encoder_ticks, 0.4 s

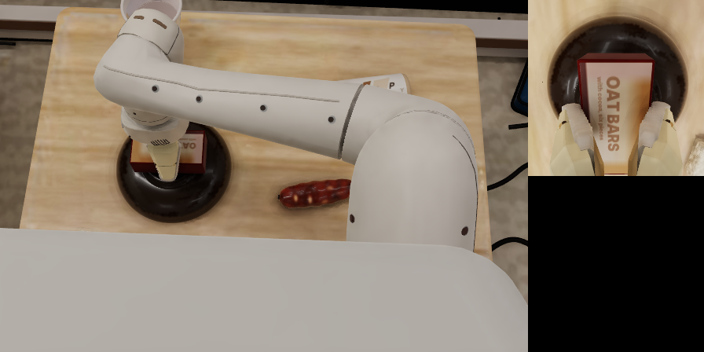R joints 2 55 71 77 -51 82 -19, 543 132 81, 1 0 -100, -100 -1 -1, 70. Camera 146 -39 1074, 34 1 -94, 3 -100 0
2067,2675,2851,2925,1469,2983,1835,70

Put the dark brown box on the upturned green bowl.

2068,2680,2849,2927,1466,2979,1837,30
